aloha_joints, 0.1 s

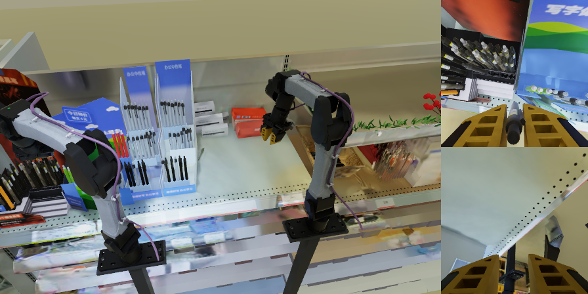R joints 10 100 93 -88 -17 66, 282 -213 314, -14 28 -95, -84 -54 -4, 22. L joints 53 86 93 -71 20 38, 248 543 396, 50 11 -86, 18 -98 -2, 10. Camera -507 117 1004, 74 -13 -66, -18 -98 0
[0.922, 1.504, 1.615, -1.247, 0.341, 0.665, 0.11, 0.167, 1.745, 1.619, -1.538, -0.299, 1.148, 0.23]

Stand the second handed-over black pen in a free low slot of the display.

[0.973, 1.577, 1.586, -1.193, 0.430, 0.779, 0.00, 0.167, 1.745, 1.619, -1.538, -0.299, 1.148, 0.24]
